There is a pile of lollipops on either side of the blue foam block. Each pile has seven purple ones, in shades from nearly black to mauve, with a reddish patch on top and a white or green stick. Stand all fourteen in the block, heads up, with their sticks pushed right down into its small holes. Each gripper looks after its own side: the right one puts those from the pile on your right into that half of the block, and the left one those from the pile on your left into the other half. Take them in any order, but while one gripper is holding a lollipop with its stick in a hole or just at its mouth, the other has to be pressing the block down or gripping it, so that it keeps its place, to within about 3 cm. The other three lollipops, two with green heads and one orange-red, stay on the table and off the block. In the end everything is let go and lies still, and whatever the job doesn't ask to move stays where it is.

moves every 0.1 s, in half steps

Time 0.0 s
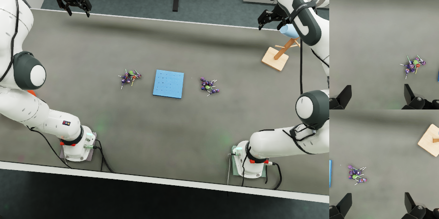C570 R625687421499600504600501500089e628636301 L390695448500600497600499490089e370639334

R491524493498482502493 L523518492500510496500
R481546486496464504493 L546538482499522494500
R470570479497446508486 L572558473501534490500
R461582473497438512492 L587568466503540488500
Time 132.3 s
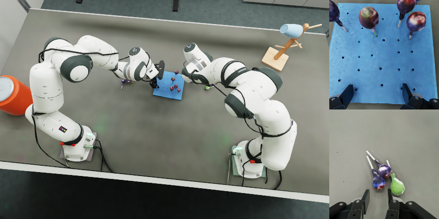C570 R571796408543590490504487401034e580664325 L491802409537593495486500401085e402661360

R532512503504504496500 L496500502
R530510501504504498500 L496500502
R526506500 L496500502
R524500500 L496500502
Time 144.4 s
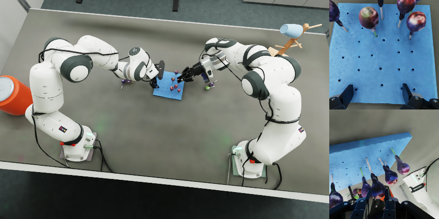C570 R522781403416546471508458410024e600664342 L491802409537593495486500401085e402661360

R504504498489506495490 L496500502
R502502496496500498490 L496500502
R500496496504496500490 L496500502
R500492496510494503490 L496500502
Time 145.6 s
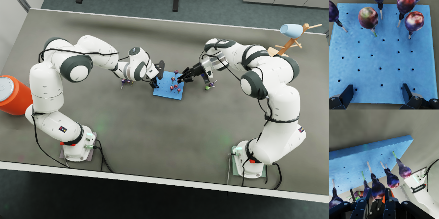C570 R522783404417547471508457410024e600665343 L491802409537593495486500401084e402661360

R502488496514492505490
R502488496512492503490
R502488496508494501490
R502486496
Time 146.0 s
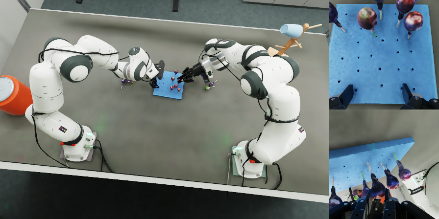C570 R522783404417547471511461408024e600665343 L491802409537593495486500401084e402661360

R502486496
R502486496
R502486496
R502486496
R502486496
R502486496
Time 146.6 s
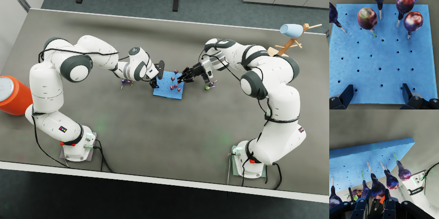C570 R522783403417547470511462408024e600665343 L491802409537593495486500401084e402661360

R502486496
R502488496
R502492496
R502496496
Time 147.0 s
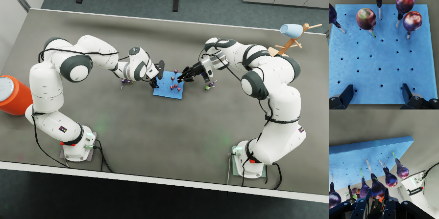C570 R522782404417547470512463408024e600664343 L491802409537593495486500401084e402661360

R502500496
R501500494
R501502494
R501502494496502500490
R499502494494504499490
R499502494492504499490
R499502494492506497490
R499502494490506497490
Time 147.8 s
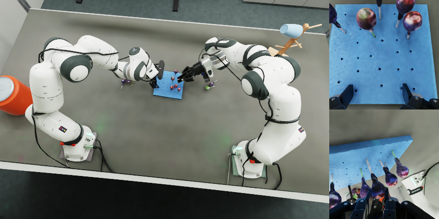C570 R522781404417547470511462408024e600664343 L491802409537593495486500401084e402661360

R497502494490506497490
R497502494496502500490
R497504494504498502490
R497504494511494505490
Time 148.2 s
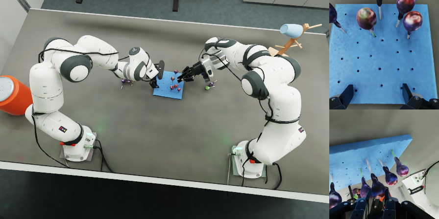C570 R522781404417547470511462408024e600664343 L491802409537593495486500401084e402661360

R497504494517492506490
R497504494506496503490
R498502496496502500490
R498502496488508497490
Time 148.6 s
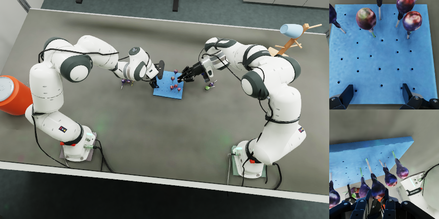C570 R522781403417547470513465407024e600664342 L491802409537593495486500401084e402661360

R498502496484510496490
R496502496492506497490
R495502494500500502490
R495504494508496503490
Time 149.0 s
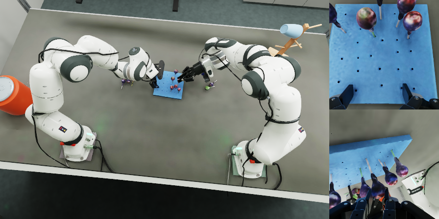C570 R522781404417547470512462408024e600663342 L491802409537593495486500401084e402661360

R495504494515492507490
R495504494513494505490
R496504496508496503490
R496504496
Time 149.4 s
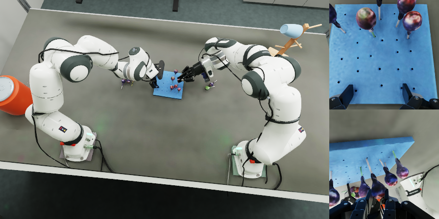C570 R522781403417547470515467407024e600663342 L491802409537593495486500401084e402661360

R496504496
R496504496
R496504496
R496504496
R498504496
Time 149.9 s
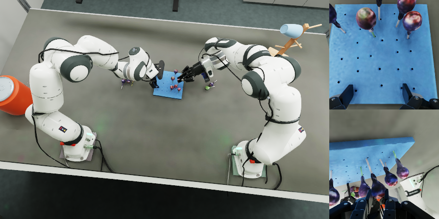C570 R522781403417547470515468407024e600663342 L491802409537593495486500401084e402661360

R498504496
R498504496
R498504496
R498504496
R498504498
R498504498
R498504498
R498504498
R498504498
R498504498
R500504498496504500490
R502504498492504499490
R502504498490506497490
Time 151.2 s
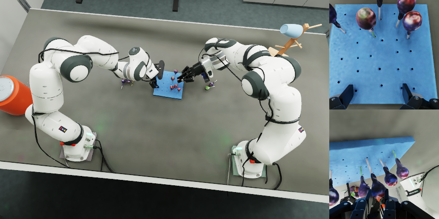C570 R522781403417547471515468407024e600663342 L491802409537593495486500401084e402661360

R502504500487506495490
R502504500486508495490
R504504500486508495490
R504504500494504497490
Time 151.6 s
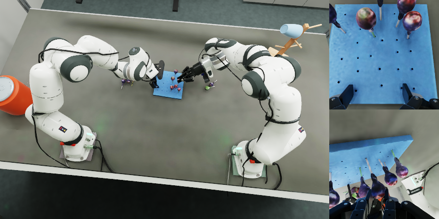C570 R522781403417547471512464407024e600663342 L491802409537593495486500401084e402661360

R504504498502498500490
R504504498508494503490
R504504500514490505490
R504504500506496501490
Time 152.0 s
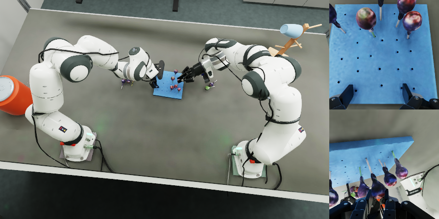C570 R522781403417547471514468407024e600663342 L491802409537593495486500401084e402661360

R504504502496502498490
R504504504487506495490
R504504504481510494490
R504504504489506495490
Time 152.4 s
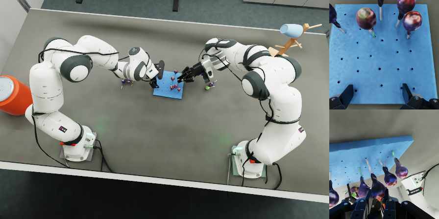C570 R522781403417547471512465407024e600663342 L491802409537593495486500401084e402661360

R506504501498498498490
R506504501506494501490
R506504501512490503490
R506504501510492503490
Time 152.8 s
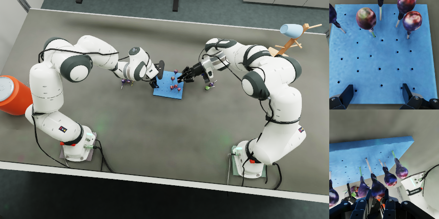C570 R522781403416547471514468406024e600663342 L491802409537593495486500401084e402661360

R506504501506494501490
R506504503
R504504504
R504504504
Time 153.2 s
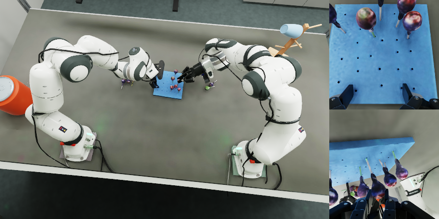C570 R522781403417547471515469406024e600663342 L491802409537593495486500401084e402661360

R505504506
R505504506
R505504506
R503488508496500498490
R503474510487504495490
R501462512481508494490
R499452514477510492490
R499456514483506494490
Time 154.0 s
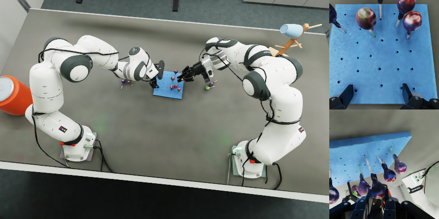C570 R522779403416547472510463408024e601662341 L491802409537593495486500401084e402661360

R501466510487502495490
R503482508492500497490
R505496506494498497490
R505502506
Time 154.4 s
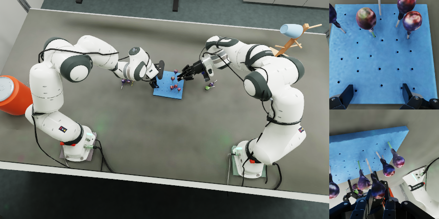C570 R521777404416547472509461408024e601661340 L491802409537593495486500401084e402661360

R505506506
R505508506
R505512506
R505512506
R505512506
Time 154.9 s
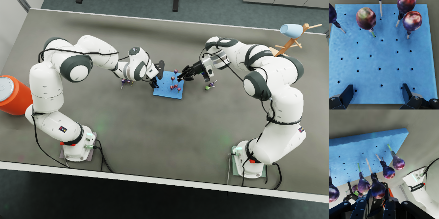C570 R522778404416547472509460409024e601661341 L491802409537593495486500401084e402661360

R503510508
R503508510
R501506510
R501506510
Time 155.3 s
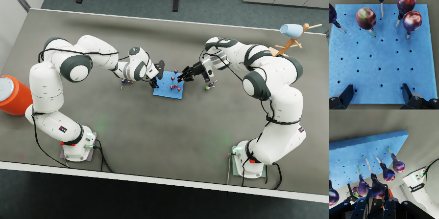C570 R522779403417547471508460409024e601662341 L491802409537593495486500401084e402661360

R501508512
R501508512
R501508512
R499508512
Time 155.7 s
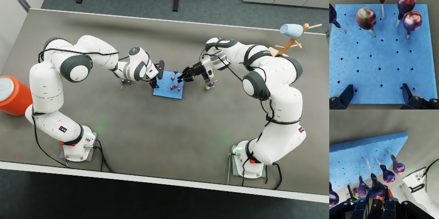C570 R522780403417547471508459409024e600662341 L491802409537593495486500401084e402661360

R499508514
R499508514
R499508514
R499508514
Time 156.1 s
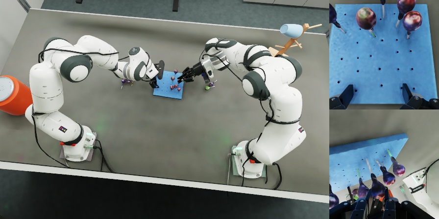C570 R522781403417547471508459409024e600663342 L491802409537593495486500401084e402661360

R498506516
R498504516
R498504516
R498504516
R498504516
R498504516
R498504516
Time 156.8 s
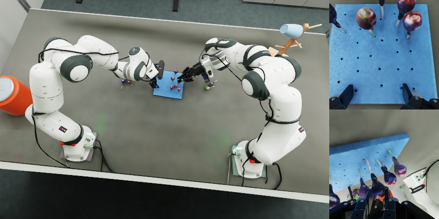C570 R522781403417547471508459409024e600663342 L491802409537593495486500401084e402661360

R499504512
R503504506
R504504504
R506504501
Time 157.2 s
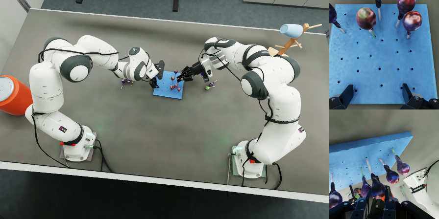C570 R521781404417547471509460409024e600664343 L491802409537593495486500401084e402661360

R506504501
R506504501
R506504501
R506504501
R506504501
R506504499
R506504499
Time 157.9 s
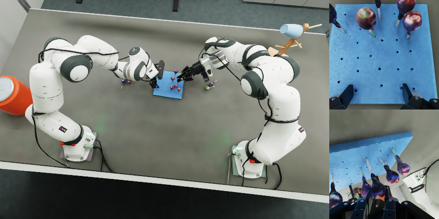C570 R521781405417547470510459409024e600664343 L491802409537593495486500401084e402661360

R506504499
R506504499
R504504500
R506488499
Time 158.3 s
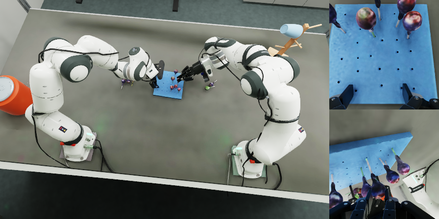C570 R521781405417547470510459409024e600664343 L491802409537593495486500401084e402661360

R506474497
R508462497
R506452495
R501452494
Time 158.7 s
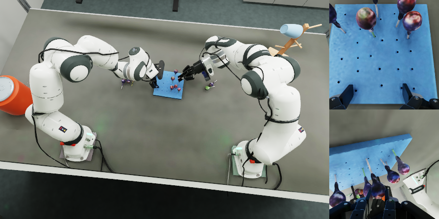C570 R523780406418548470509459409024e600664343 L491802409537593495486500401084e402661360

R497454490
R495466488
R495476486
R495482484
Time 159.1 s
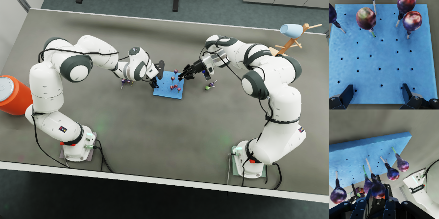C570 R523779406418548470509459409024e600663343 L491802409537593495486500401084e402661360

R495486484
R495488484
R495492486
R495492486
R493492487
R493490489
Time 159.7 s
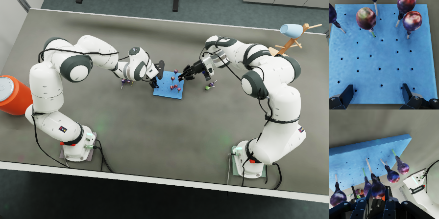C570 R524781406418548469509458410024e600664343 L491802409537593495486500401084e402661360

R493490489
R491490491
R491490491
R491490491
R491492491
R491494491
R491496491
R491498491
R491500491
R491502491
R491504491
R491504491
R491504491
R491504491
R491504491
R491504491
R491504491
R491502491
R491502491
R491494491
R491486491
R489476491
R489464491
R487452491
R487440491
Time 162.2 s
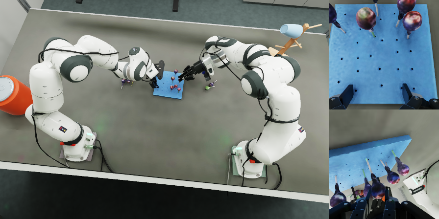C570 R524781406418548469509458410024e600664343 L491802409537593495486500401084e402661360

R487434491
R487434489
R489446485
R490460483
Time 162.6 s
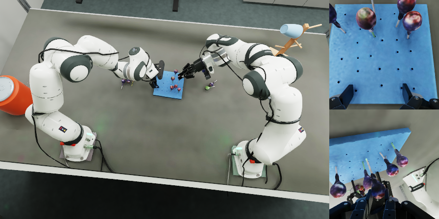C570 R523777407417548470509459409024e601663342 L491802409537593495486500401084e402661360

R492476481
R494484480
R494486480
R494490482
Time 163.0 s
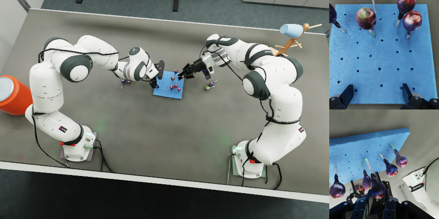C570 R523777406417548470509459409024e601662342 L491802409537593495486500401084e402661360

R492494483
R493492485
R491494487
R491496487
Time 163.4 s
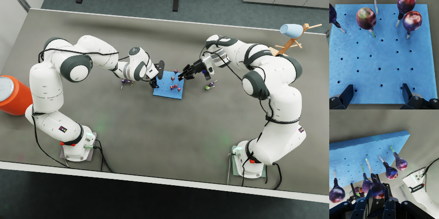C570 R523779406418548470509458410024e601663342 L491802409537593495486500401084e402661360

R489492489
R489488489
R487484491
R487482493
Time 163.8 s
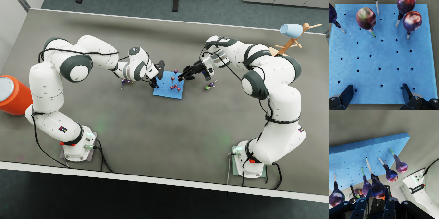C570 R523780405418548469509457410024e600663343 L491802409537593495486500401084e402661360

R487480493
R487480493
R487480493
R487480493
R487480493
R487480493
R489482495
R494482497
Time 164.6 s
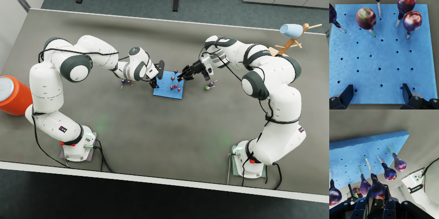C570 R522779404418548469510458410024e600663342 L491802409537593495486500401084e402661360

R498488498
R502492500
R502494498
R502496498
R502496498
R502496498
R502496498
R502496498
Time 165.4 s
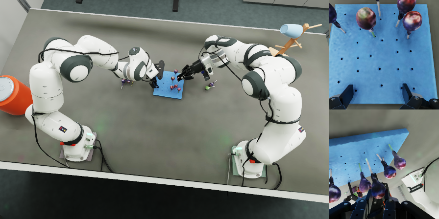C570 R521778405418547469510459410024e600663342 L491802409537593495486500401084e402661360

R504496498
R504496498
R504496500
L500504500
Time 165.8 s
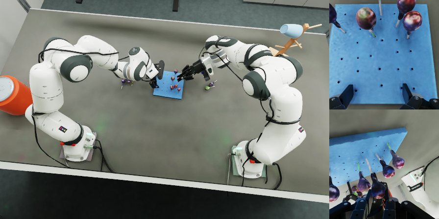C570 R522777404417547470510458410024e600662341 L491802409537593495486500401084e402661360

L500508500
L500512500
R500504502 L500516500
R500504502 L500516500
L500516500
L500516500
L500516500
L500516500
L500516500
L500516500
L500516500
R496502500503500494490 L500516500
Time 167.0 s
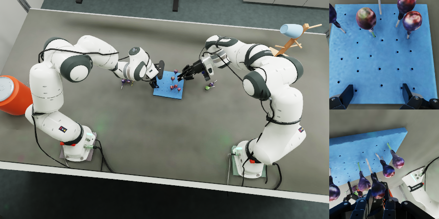C570 R522777404417547470509459409024e601662341 L491802409537593495486500401084e402661360

R494504499507500487490 L500516500
R494504497507500487490 L500516500
R493500493503498490490 L500516500
R497498490499498492490 L500516500
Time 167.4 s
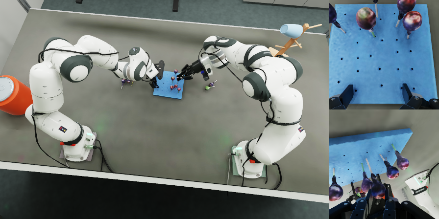C570 R521778405419551473507462408024e600661340 L491802409537593495486500401084e402661360

R503500490497498494490 L500516500
R505502491497500494490 L500516500
R505504491 L500516500
R505504493 L500516500
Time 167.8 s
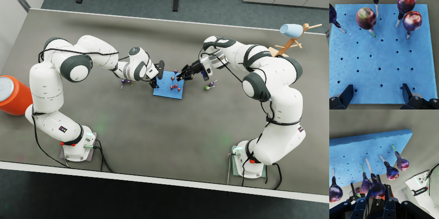C570 R521779405419552473507462408024e600661340 L491802409537593495486500401084e402661360

R503504494 L500516500
R501504494 L500516500
R501504494 L500516500
R501506494 L500516500
R501508494 L500516500
R501508494 L500516500
R499510494 L500516500
R500510496 L500516500
R500510496 L500516500
R498512496 L500516500
R498516496 L500516500
R498514496 L500516500
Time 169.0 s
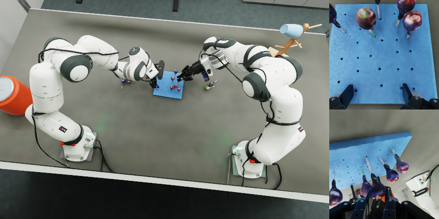C570 R521780404419552473506461408024e599661340 L491802409537593495486500401084e402661360

R498514498 L500516500
R498512498 L500516500
R496512498 L500516500
R496510498 L500516500
R496510498 L500516500
R496510498 L500516500
R496510498 L500516500
R496510498 L500516500
R496510498 L500516500
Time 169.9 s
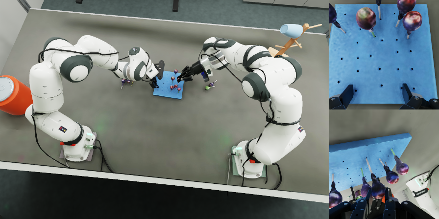C570 R521781404419552473506461408024e599662340 L491802409537593495486500401084e402661360

R498508500 L500516500
R498504502 L500516500
R498504504 L500516500
R500504504 L500516500
R500504504 L500516500
R500504504 L500516500
R500504504 L500516500
R500504504 L500516500
R500504504 L500516500
L500516500
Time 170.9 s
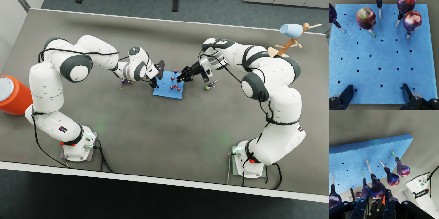C570 R521782404420553472506461408024e599662340 L491802409537593495486500401084e402661360

L500516500
R500496500 L500516500
R502494500 L500516500
R502494500 L500516500
R502494500 L500516500
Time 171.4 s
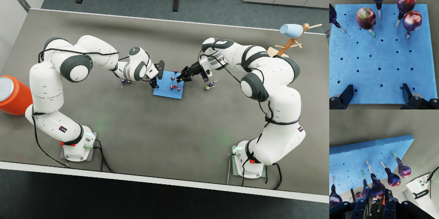C570 R521782404420553472506461408024e598663341 L491802409537593495486500401084e402661360

R500498498 L500516500
R500504496 L500516500
R500508496 L500516500
R500512496 L500516500
R500516496 L500516500
R500520496 L500516500
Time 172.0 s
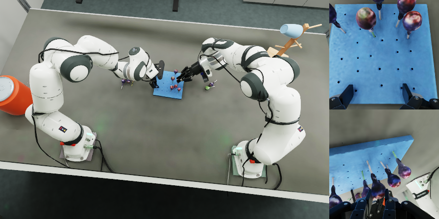C570 R521783404420553472506461408024e598663341 L491802409537593495486500401084e402661360

R500518498 L500516500
R498514498 L500516500
R498512498 L500516500
R498510498 L500516500
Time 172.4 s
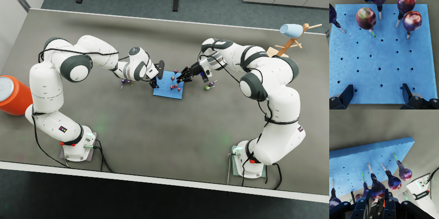C570 R521784404420553472506460408024e598664341 L491802409537593495486500401084e402661360

R498508498 L500516500
R498508500 L500516500
R498506500 L500516500
R498504500 L500516500
